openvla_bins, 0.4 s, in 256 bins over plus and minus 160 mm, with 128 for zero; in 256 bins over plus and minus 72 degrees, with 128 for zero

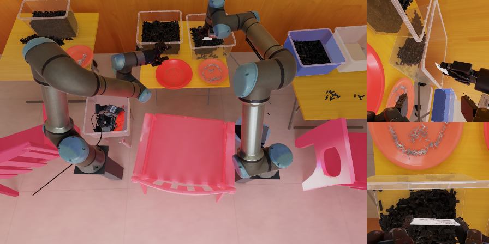R 150 -523 1248, -3 14 99, -100 6 -4, 56. L -82 -388 1136, 77 -34 53, 30 -54 -79, 70. Camera 1120, 2 -39 -92

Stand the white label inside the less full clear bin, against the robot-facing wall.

147 148 182 110 128 124 124 128 128 128 128 128 128 205
